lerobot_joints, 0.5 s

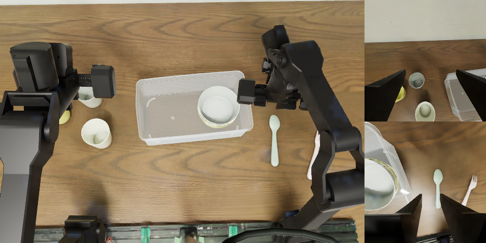R joints 9 105 90 -77 5 18, 330 -214 136, -1 -10 -100, -15 -98 10, 29. L joints 0 69 74 -44 1 1, 349 247 304, 78 -2 -63, -2 -100 0, 86. Camera 31 30 888, 32 -1 -95, 0 -100 1
{"right_j1.pos": 9.3, "right_j2.pos": 104.8, "right_j3.pos": 89.9, "right_j4.pos": -76.6, "right_j5.pos": 5.3, "right_j6.pos": 18.0, "right_grip.pos": 34, "left_j1.pos": -0.4, "left_j2.pos": 68.8, "left_j3.pos": 74.0, "left_j4.pos": -44.1, "left_j5.pos": 0.7, "left_j6.pos": 0.5, "left_grip.pos": 100}

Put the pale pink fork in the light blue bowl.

{"right_j1.pos": -18.7, "right_j2.pos": 98.1, "right_j3.pos": 67.9, "right_j4.pos": -64.4, "right_j5.pos": 2.2, "right_j6.pos": -1.3, "right_grip.pos": 35, "left_j1.pos": -0.4, "left_j2.pos": 68.8, "left_j3.pos": 74.0, "left_j4.pos": -44.1, "left_j5.pos": 0.7, "left_j6.pos": 0.5, "left_grip.pos": 100}
